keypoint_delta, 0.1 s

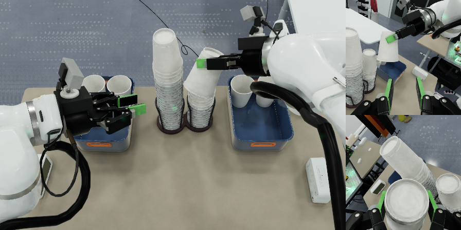R 78 647 590, -79 47 41, 62 51 60, 68. L -91 603 426, 87 26 42, 48 -33 -81, 44. Camera 1058, -1 83 55, 100 2 0

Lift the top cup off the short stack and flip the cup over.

R492503481500477516488505479 L500500500502498496498501504
